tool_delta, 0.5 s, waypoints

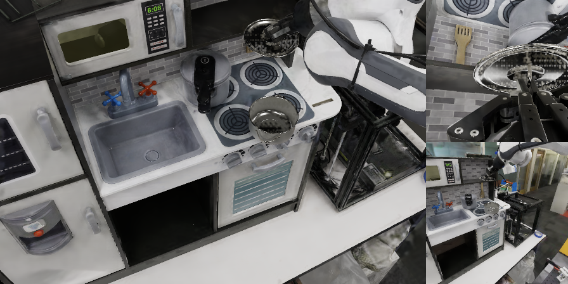R 124 620 763, -49 69 53, -74 -1 -67, 5. Camera 1399, 0 80 60, 100 0 0

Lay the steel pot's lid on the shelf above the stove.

R444469561504498502495
